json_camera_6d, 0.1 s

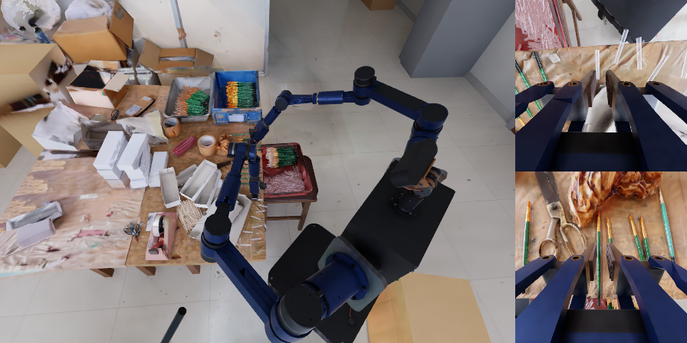R -50 -150 1407, -50 53 68, -2 -80 60, 14. L -12 124 1205, 1 60 80, -3 80 -60, 14. Camera 1077, -1 -60 -80
{"right": {"position": [-0.050, -0.150, 1.407], "rotation": [-0.864, -0.288, -0.413, -0.021, -0.798, 0.602], "gripper": 0.014}, "left": {"position": [-0.012, 0.124, 1.205], "rotation": [0.999, 0.019, -0.028, -0.032, 0.799, -0.601], "gripper": 0.014}}

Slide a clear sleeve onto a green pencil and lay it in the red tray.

{"right": {"position": [-0.053, -0.146, 1.407], "rotation": [-0.868, -0.280, -0.411, -0.028, -0.798, 0.602], "gripper": 0.014}, "left": {"position": [-0.009, 0.124, 1.208], "rotation": [0.999, 0.020, -0.029, -0.034, 0.799, -0.601], "gripper": 0.015}}
